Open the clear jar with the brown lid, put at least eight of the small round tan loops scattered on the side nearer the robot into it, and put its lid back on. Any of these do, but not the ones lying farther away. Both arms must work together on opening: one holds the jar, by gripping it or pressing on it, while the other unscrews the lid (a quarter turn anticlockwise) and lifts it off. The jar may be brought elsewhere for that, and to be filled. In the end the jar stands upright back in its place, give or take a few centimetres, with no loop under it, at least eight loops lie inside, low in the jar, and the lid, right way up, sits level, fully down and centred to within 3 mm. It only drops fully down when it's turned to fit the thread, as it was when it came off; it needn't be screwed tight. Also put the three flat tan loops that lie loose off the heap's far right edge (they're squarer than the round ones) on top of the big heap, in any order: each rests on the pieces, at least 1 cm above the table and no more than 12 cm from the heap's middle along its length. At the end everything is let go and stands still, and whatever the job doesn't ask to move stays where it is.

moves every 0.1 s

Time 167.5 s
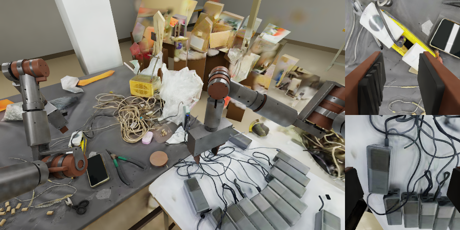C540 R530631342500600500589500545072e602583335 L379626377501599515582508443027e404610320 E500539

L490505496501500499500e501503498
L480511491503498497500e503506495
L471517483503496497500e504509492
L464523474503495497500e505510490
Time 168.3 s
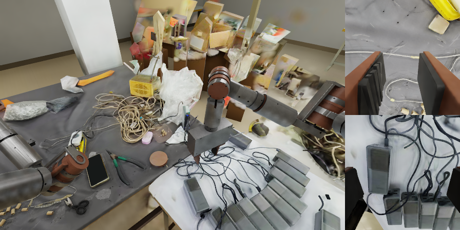C540 R530631342500600500589500545072e602583335 L350647348502598519589507454027e409618312 E500539

L472540422493491501500e511510487
L481536419491493501500e510509488
L490531422491494500500e508507489
L497524432491494499500e507506492
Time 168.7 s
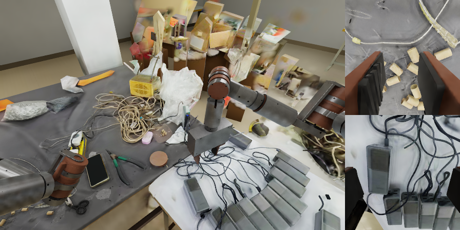C540 R530631342500600500589500545072e602583335 L343661315499600506593503462027e413621307 E500539

L501516448493496499500e505504494
L502509469496498499500e503502497
L501503490e501500499
hold
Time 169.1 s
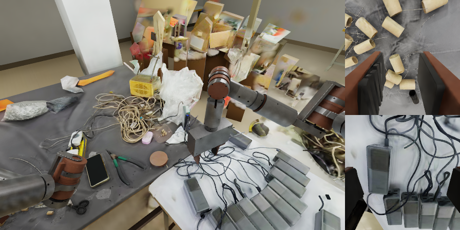C540 R530631342500600500589500545072e602583335 L344665304500600501594500465027e414622306 E500539

hold
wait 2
L498504499e500502498
L495512498e499505495
L495513498e499505495
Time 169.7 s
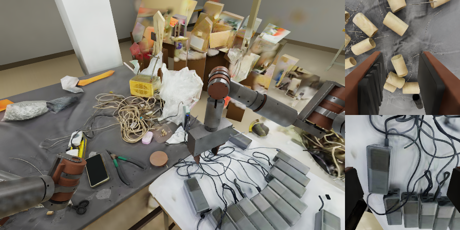C540 R530631342500600500589500545072e602583335 L342668303500600501594500465027e414623305 E500539

L498506499e500502497
hold
hold
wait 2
L500502500
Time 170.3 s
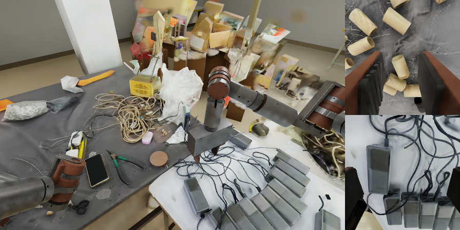C540 R530631342500600500589500545072e602583335 L342669303500600500594500465027e414624304 E500539

L500505500
L501506500
L501506500
L500505500e505495503
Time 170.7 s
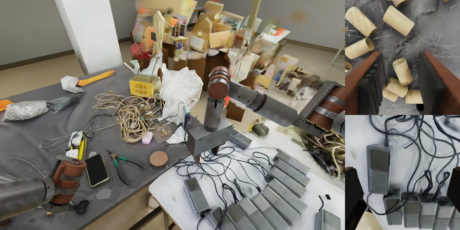C540 R530631342500600500589500545072e602583335 L342670303500600501594501465027e414624304 E500539

L500504500e504494505
L501503501500500500473
L501501500500500500473
L502501501500500500489
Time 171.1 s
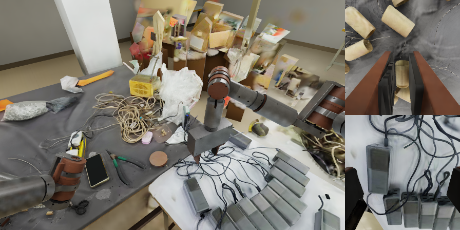C540 R530631342500600500589500545072e602583335 L342671303499600501594501465011e415623305 E500539

L501498500500500500489
L501500500500500500489
L501494500
L500488500
L499486501
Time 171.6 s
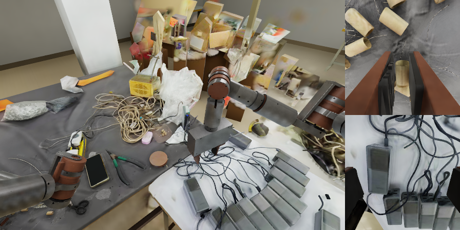C540 R530631342500600500589500545072e602583335 L342668303500600500594500465011e415622306 E500539

L499486501
L499486500e498489511
L500492500e500491509
L501498501
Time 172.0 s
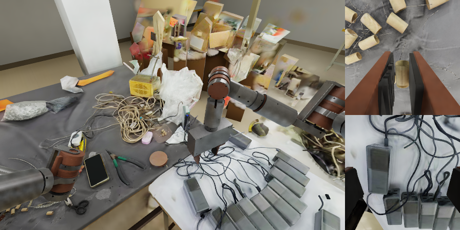C540 R530631342500600500589500545072e602583335 L342664303500600500594500465011e414619309 E500539

hold
hold
L501499506e500500500
L503494522502501500490e501499501
L507486541505503500490e503497502
